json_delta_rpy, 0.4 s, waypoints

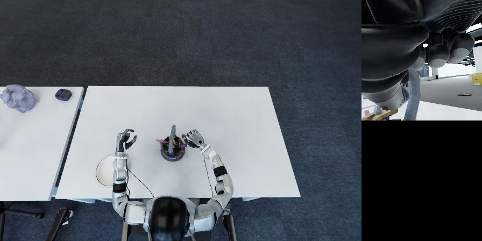R 386 -31 190, 1 79 -61, 54 51 68, 13, tips -41 80 126, -39 106 126, -32 75 77, -47 78 73, -57 81 60. L 352 220 277, 59 -81 2, 68 51 52, 20, tips 14 80 130, 12 113 129, 14 81 76, 29 84 75, 42 84 66. Camera -6 -28 1121, 48 2 -88, 8 -100 2

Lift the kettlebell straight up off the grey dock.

{"right": {"position": {"x": 4.4, "y": 4.0, "z": 40.0}, "rotation": {"roll": -28.7, "pitch": -6.7, "yaw": 15.1}, "grip": 0.42, "thumb": {"thumb_x": 1.6, "thumb_y": -7.3, "thumb_z": 3.9}, "index": {"index_x": 0.6, "index_y": 10.0, "index_z": 3.1}, "middle": {"middle_x": 0.0, "middle_y": 0.0, "middle_z": 0.1}}, "left": {"position": {"x": 0.0, "y": 0.1, "z": 0.0}, "rotation": {"roll": 0.0, "pitch": 0.0, "yaw": -0.1}, "grip": 0.28, "thumb": {"thumb_x": 0.0, "thumb_y": 0.2, "thumb_z": -0.1}, "index": {"index_x": 0.1, "index_y": -0.6, "index_z": -0.2}, "little": {"little_x": 0.0, "little_y": 0.0, "little_z": 0.1}}}
